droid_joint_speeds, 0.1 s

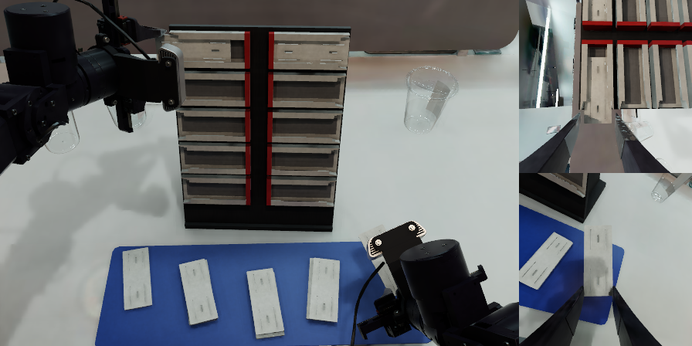R joints 25 83 39 -5 16 -4, 341 -190 63, 66 4 -75, 32 -92 23, 38. L joints -10 112 100 -6 24 88, 576 143 289, 79 -54 -31, -35 2 -94, 52. Camera 8 10 708, 64 0 -77, -1 -100 -1

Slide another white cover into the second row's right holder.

[-0.27, -0.05, 0.09, 0.33, -0.22, -0.91, 0.70, 0.15, 0.02, 0.03, -0.03, 0.11, 0.05, 0.41]
